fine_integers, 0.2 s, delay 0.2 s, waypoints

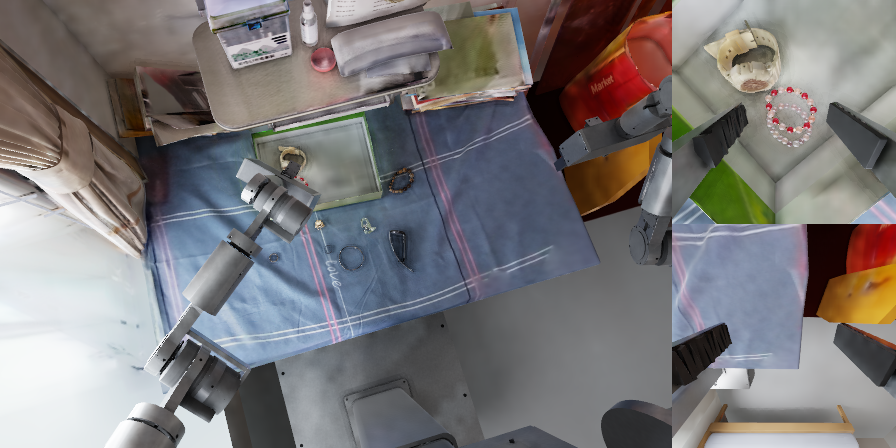R 415 -528 201, 0 -1 -100, 3 -100 1, 96. L 570 66 52, 25 -23 -94, -71 -71 -1, 74. Camera 225 65 1198, 19 -6 -98, -27 -96 0
41458,-52769,20135,31299,491,27,9581,56952,6580,5178,27543,-11449,4871,7356

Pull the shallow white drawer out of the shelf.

41458,-52769,20135,31299,491,27,9581,58958,7971,6846,28689,-14958,7920,7221
